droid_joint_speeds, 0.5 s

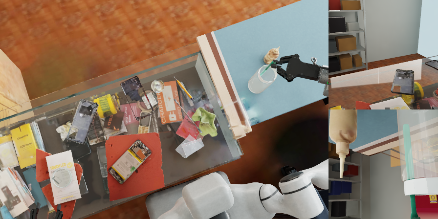R joints 4 63 -59 -56 -51 -96 -74, 372 -360 198, 62 74 -27, -77 64 -1, 10. L joints 29 -80 32 61 61 106 -98, 201 478 117, 85 -40 -34, -42 -91 0, 62. Camera 157 100 1252, 19 -7 -98, -35 -94 0

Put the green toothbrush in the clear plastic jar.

[-0.01, 0.07, -0.03, 0.00, -0.04, 0.02, -0.07, 1.00, 0.00, 0.00, 0.00, 0.00, 0.00, 0.00, 0.00, 0.00]
